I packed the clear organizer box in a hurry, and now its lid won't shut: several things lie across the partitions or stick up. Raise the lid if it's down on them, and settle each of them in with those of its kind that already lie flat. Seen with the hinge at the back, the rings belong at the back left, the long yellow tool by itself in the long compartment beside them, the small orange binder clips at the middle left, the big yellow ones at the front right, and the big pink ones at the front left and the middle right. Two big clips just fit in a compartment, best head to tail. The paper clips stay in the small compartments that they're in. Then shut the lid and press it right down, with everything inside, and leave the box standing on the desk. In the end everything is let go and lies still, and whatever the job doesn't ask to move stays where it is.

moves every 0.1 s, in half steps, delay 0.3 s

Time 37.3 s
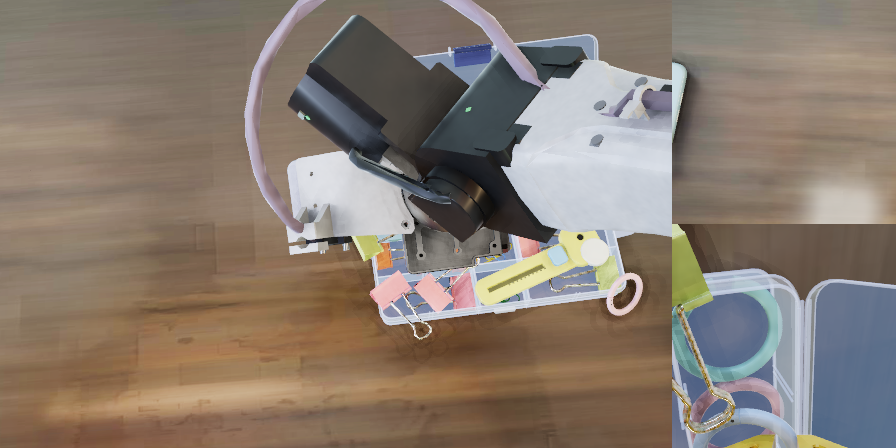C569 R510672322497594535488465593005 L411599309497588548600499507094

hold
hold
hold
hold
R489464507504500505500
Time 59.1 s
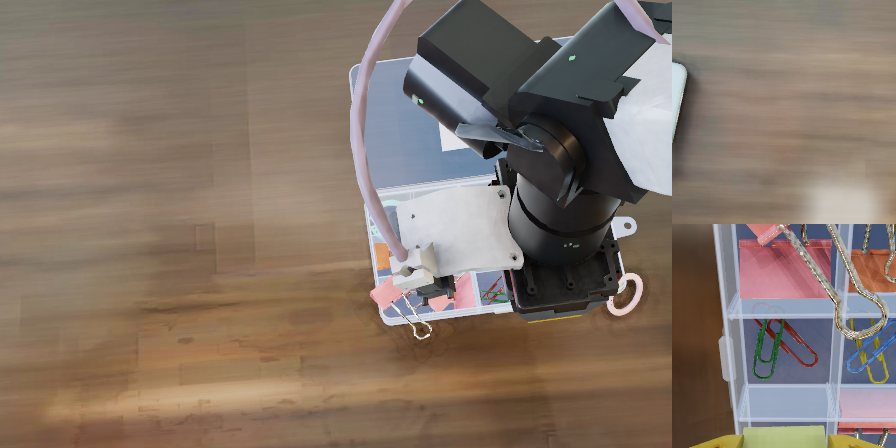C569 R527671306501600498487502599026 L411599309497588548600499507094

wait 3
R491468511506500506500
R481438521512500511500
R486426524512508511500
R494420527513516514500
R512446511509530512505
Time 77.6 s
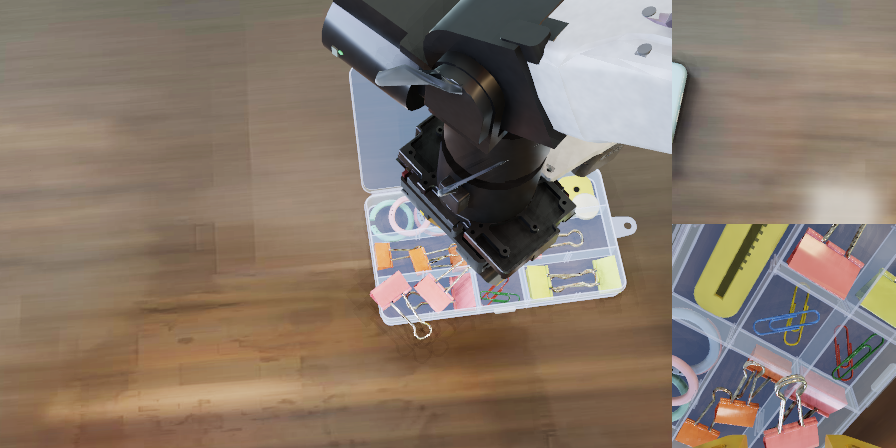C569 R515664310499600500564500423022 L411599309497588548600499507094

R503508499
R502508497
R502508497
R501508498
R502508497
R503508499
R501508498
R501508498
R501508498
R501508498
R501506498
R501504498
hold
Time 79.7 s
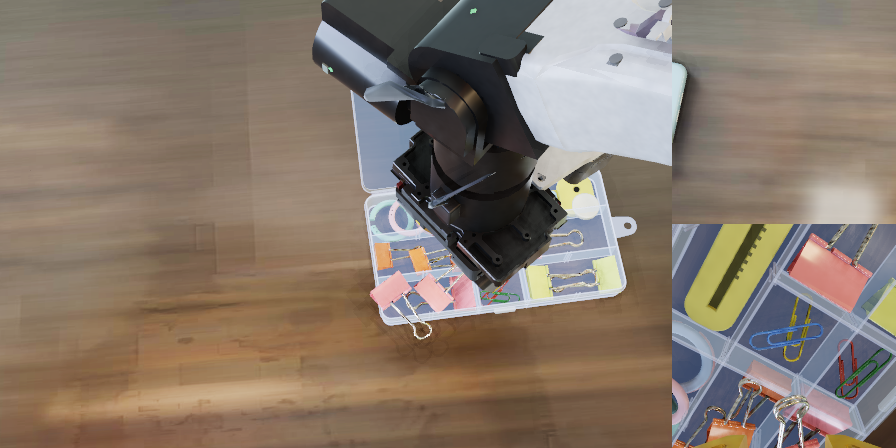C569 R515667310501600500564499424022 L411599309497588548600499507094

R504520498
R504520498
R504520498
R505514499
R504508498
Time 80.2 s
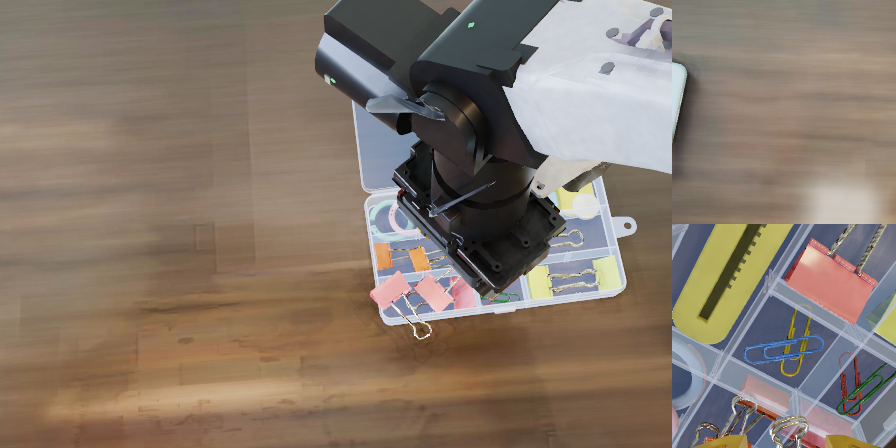C569 R515670310501600500564499424022 L411599309497588548600499507094

R503504499
R503504499
R503504499
R503504499
R503504499
R502504501
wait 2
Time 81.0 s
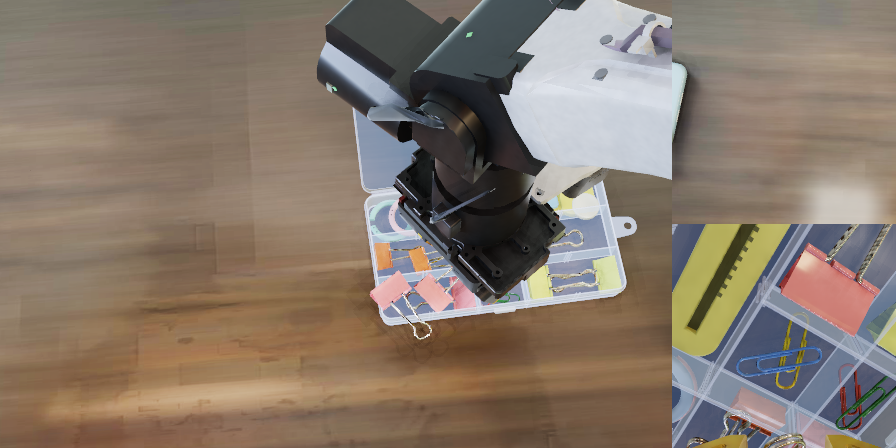C569 R515671310502600499564498424022 L411599309497588548600499507094

hold
R502502501500502500495
R502500501500502500495
R502500501500502500494
R502500501500502500494
R502500501500500500494
R502500501500500500495
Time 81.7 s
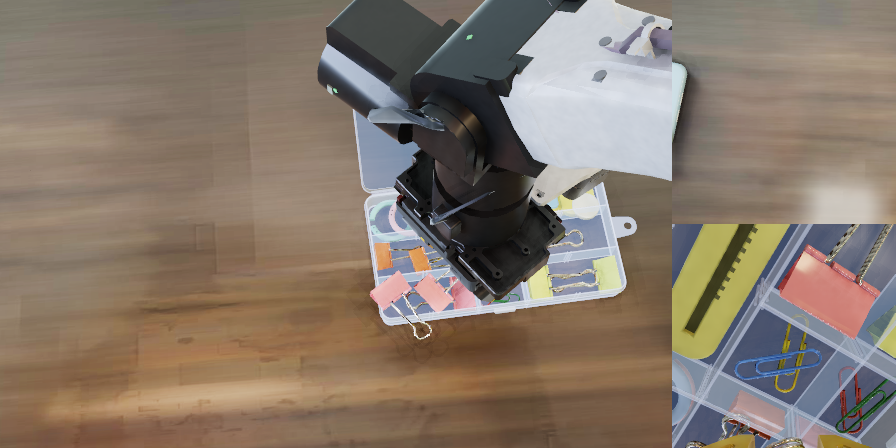C569 R516672310502600499564498423017 L411599309497588548600499507094

R502500501500500500495
R502500501500500500495
R502500501500500500495
R502500501500500500507
R492470509503500506500
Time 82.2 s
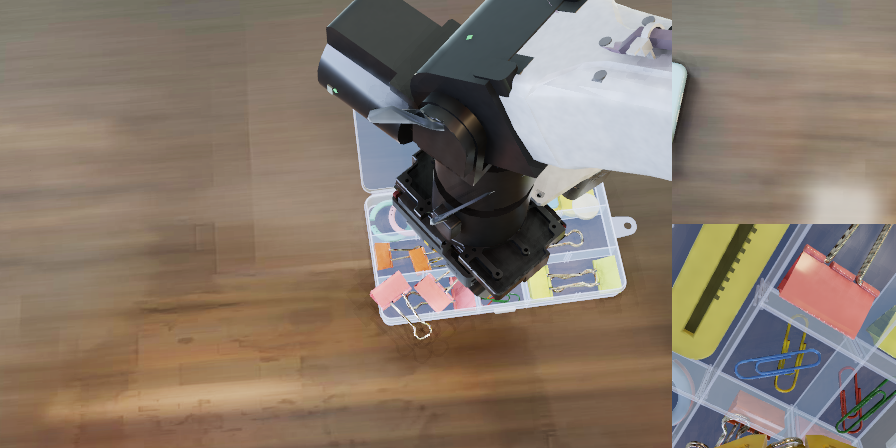C569 R516672310502600499564498423010 L411599309497588548600499507094

R481440517509500512500
R488422521511502513500
R492404526512504516500
R509414521515502522500
R527432518518502529500
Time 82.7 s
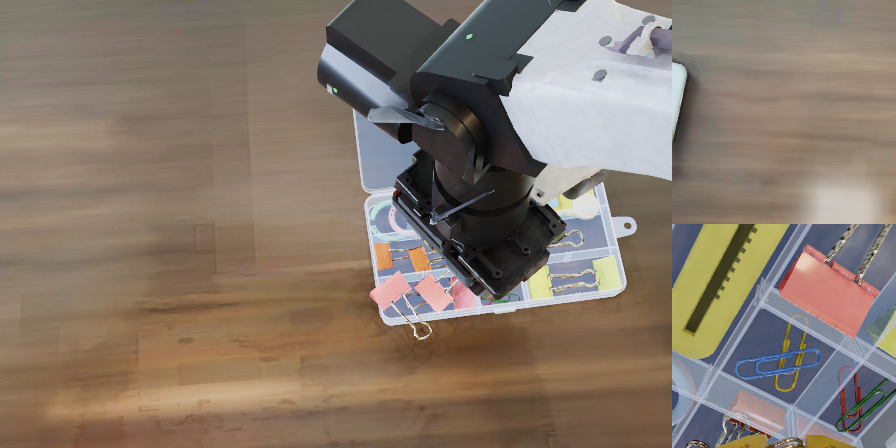C569 R516671310502600499564498423010 L411599309497588548600499507094

R545448510519500534500
R550456506518496536500
R529462503520450521500
R508470498523404504500
R494478499527368493500
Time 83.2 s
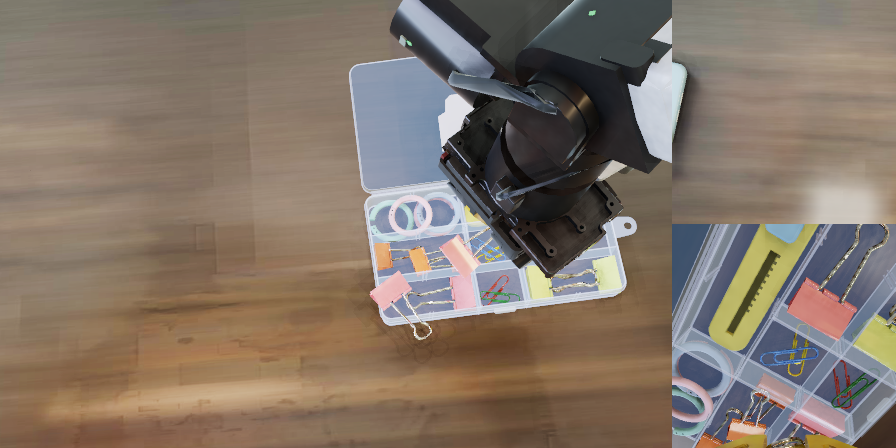C569 R521661313489599510560515422010 L411599309497588548600499507094

R494482499530352487500
R494480499533346487500
R495480501534342485500
R495480501534340485500
R495480501534338485500
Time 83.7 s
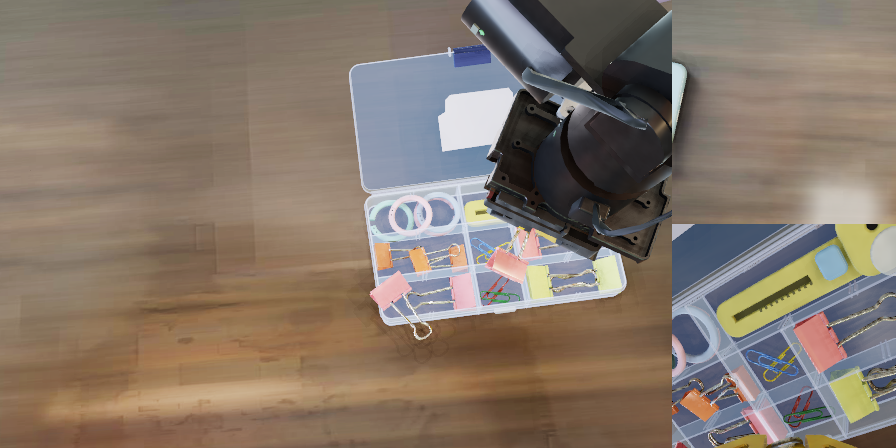C569 R524660313483598513594520471010 L411599309497588548600499507094

R495480501534338485500
R495480501535338483500
R494480503535340483500
R495480501535340483500
R510472506537384500500
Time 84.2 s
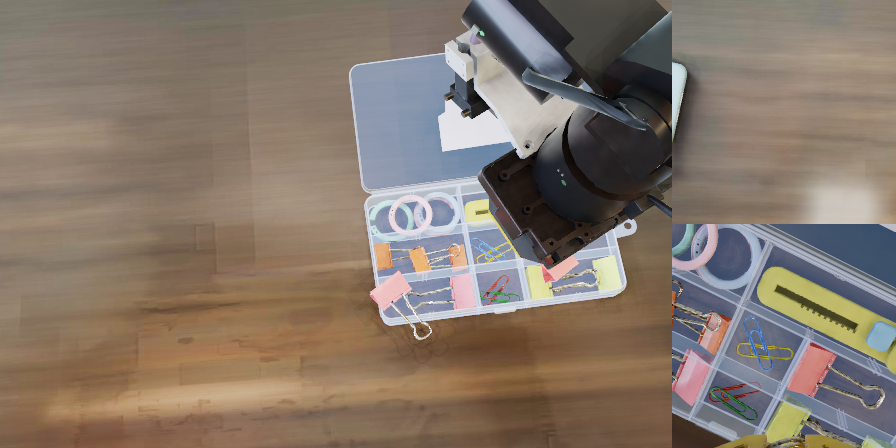C569 R524660313483598512577506563010 L411599309497588548600499507094

R527464509535426520500
R538460510530460529500
R530462508525474533500
R508488498515480522500
R494506490505482512500
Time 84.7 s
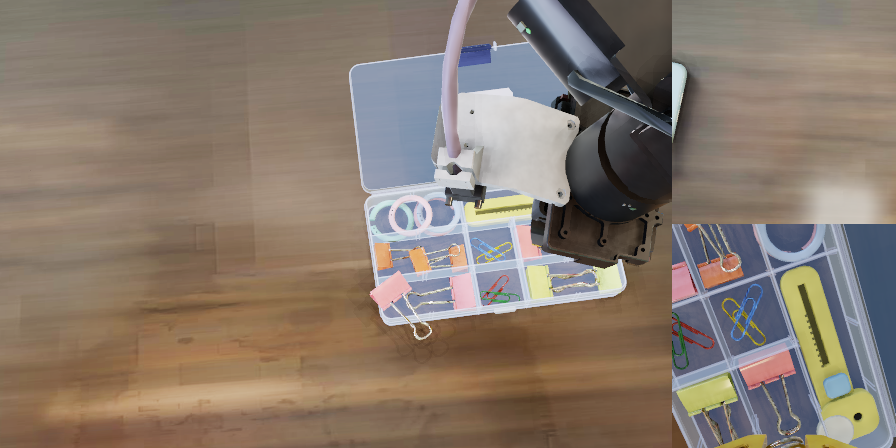C569 R527660314479596517518487597010 L411599309497588548600499507094

R485510489501484505500
R486508492500488504500
R488512493498490503500
R488514493498492503500
R485512494499492502500
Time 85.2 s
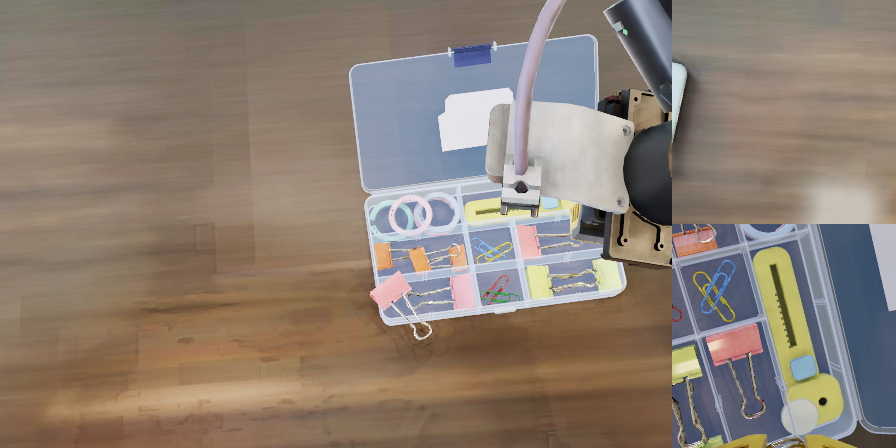C569 R532660316468591525511477597010 L411599309497588548600499507094

R487510495499492502500
R487508495502492501500
R489504496502492501500
R490500494502494501500
R491496495501494503500
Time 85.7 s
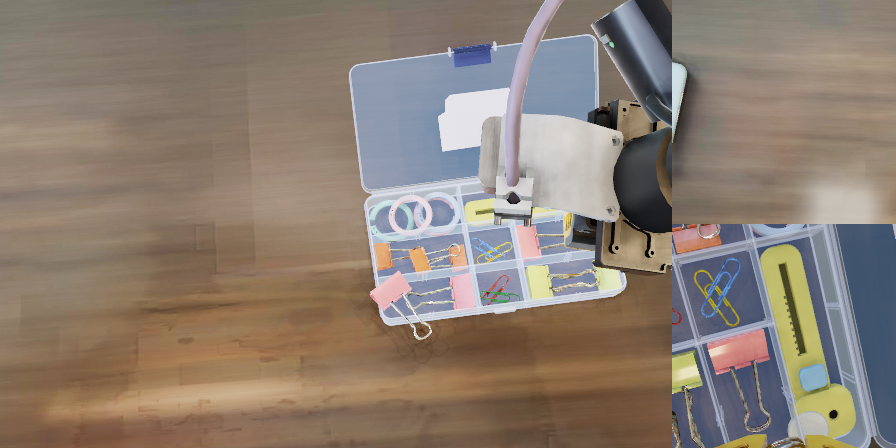C569 R532663316469592524510478597010 L411599309497588548600499507094

R491494495501494503500
R490494497501494503500
R490494497500494504500
R490494497500494504500
R489494496500494504500
R489494496500494504500
R490494497500494504500
R490494497500494504500
R489494496500494504500
R489494496500494504500
R484494491499492506500
R477496487497490510500
R476498486497490510500
R474502485495490509500
R477508487495492509500
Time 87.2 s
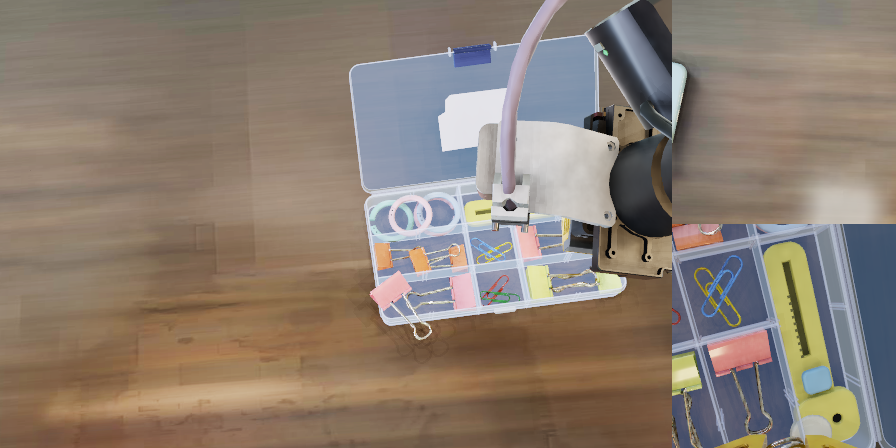C569 R532664316469592525509477597010 L411599309497588548600499507094

R479512488495492509500
R483512486496492507500
R483512486496492507500
R484508488496492507500
R488508493497494505500
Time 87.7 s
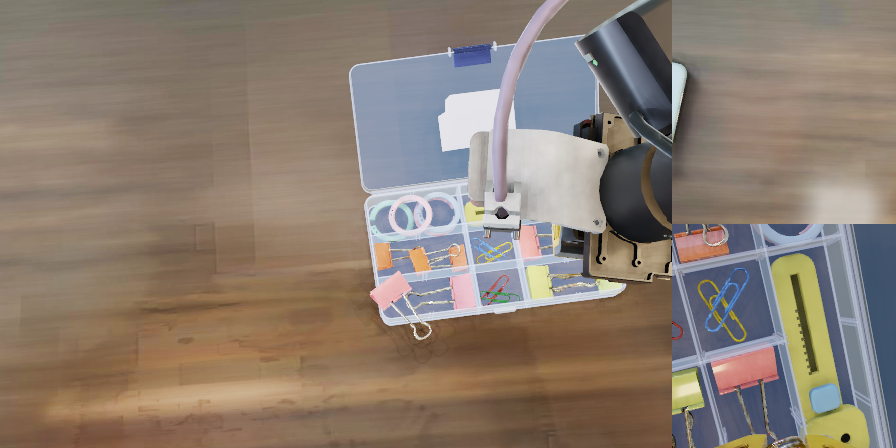C569 R530667315468592524508477597010 L411599309497588548600499507094

R491506495501496503500
R493504496
R493500496
R492498498
R492496498
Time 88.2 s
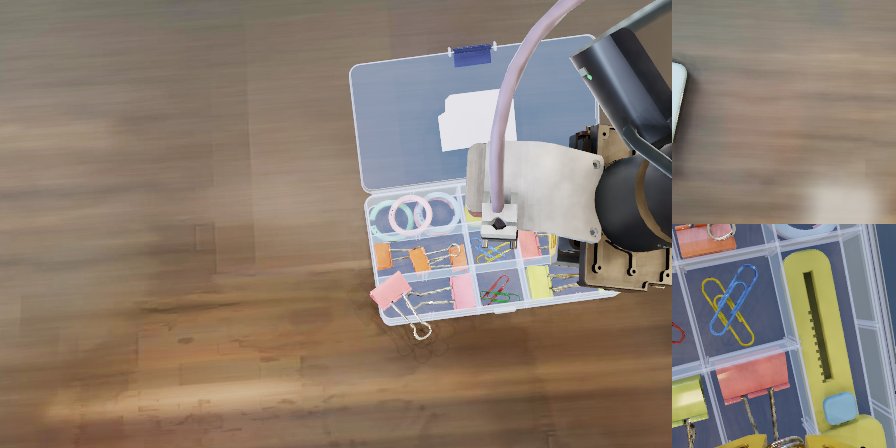C569 R530669315469592524508477597010 L411599309497588548600499507094

R490496497
R490496497
R490496497
R492496498
R490494497
R490494497
R490494497
R490494497
R490494497
R492494498
R492494498501496503514
R492494498501498503509
R492494498
R494494499
R496494500
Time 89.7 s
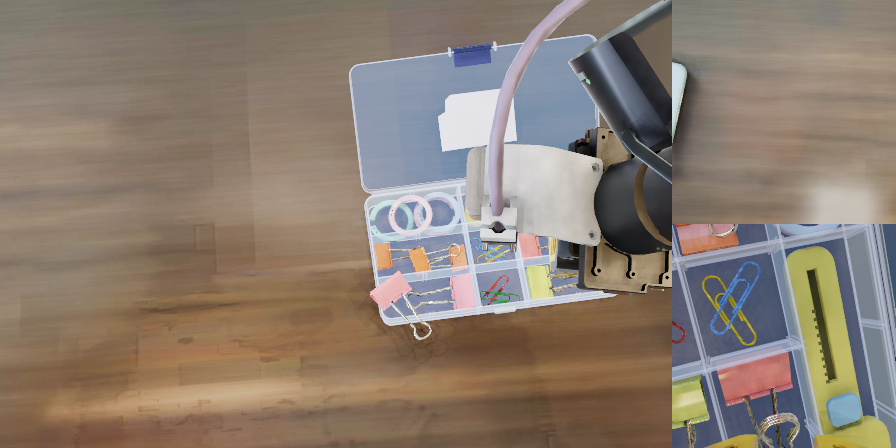C569 R530670315469592524507477597016 L411599309497588548600499507094

R496496500
R496496500
R488462509505498507500
R482430520512498511500
R477416517507502511500
R468410519505508512500
R467440509498514508514
R471466502491518504514
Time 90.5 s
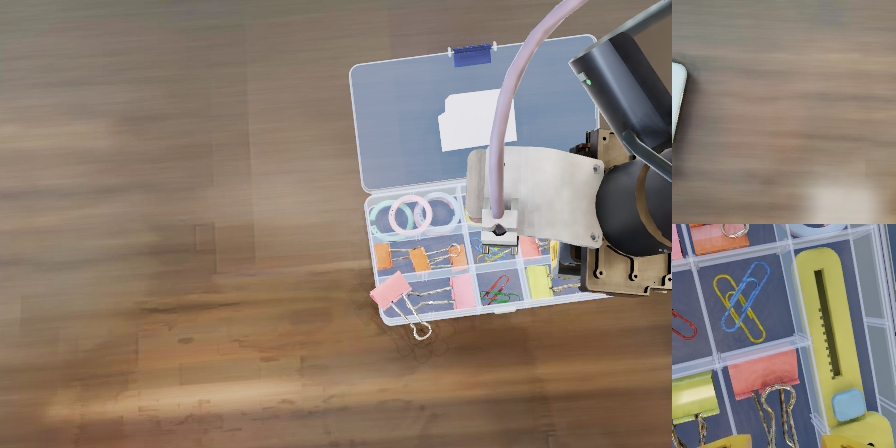C569 R530669314469592523507478597019 L411599309497588548600499507094

R477482500487522502507
R477492503485526498500
R471490502480534498500
R462484499479540497500
R456476500479546497500
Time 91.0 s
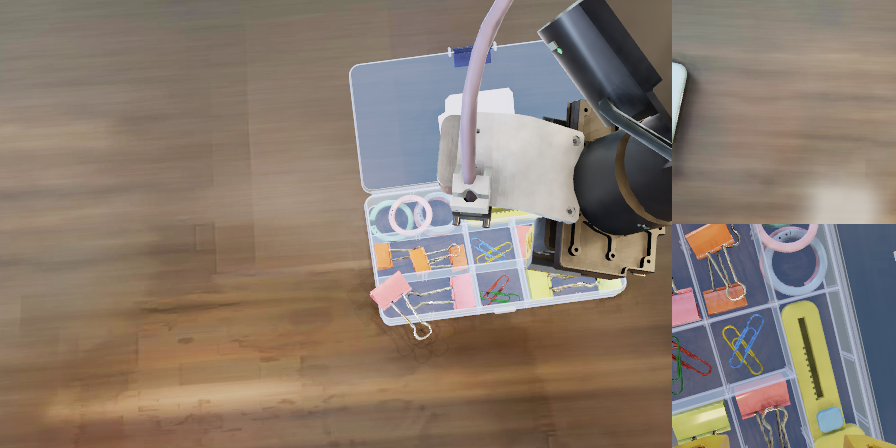C569 R525660314468592522511481597033 L411599309497588548600499507094

R454476499479550497500
R456476500480552495500
R457478498480554495500
R457478498481554493500
R455480497481554493500
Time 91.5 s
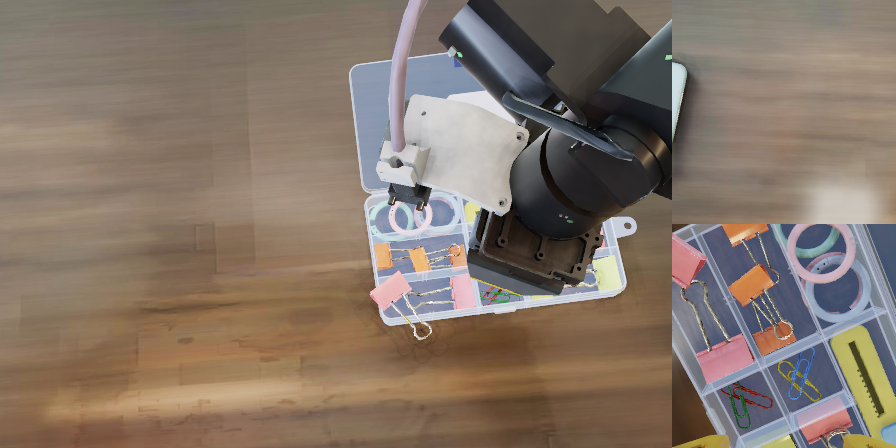C569 R518660310477597510531497595033 L411599309497588548600499507094

R454480496483554493500
R454480496484554491500
R456480496485554489500
R455482497485554489500
R459496499490546490500
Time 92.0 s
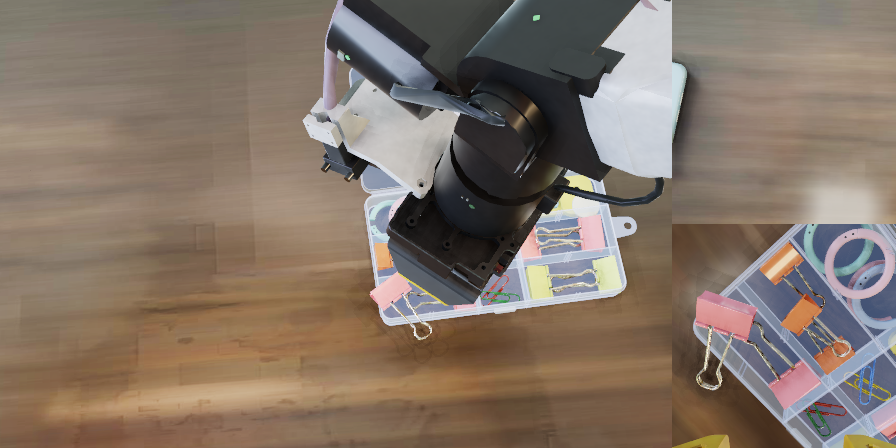C569 R510657306487599501557507582033 L411599309497588548600499507094

R460508502496538491500
R476522502501526491500
R489526503503516490500
R499524506505510491500
R500524507505506491500
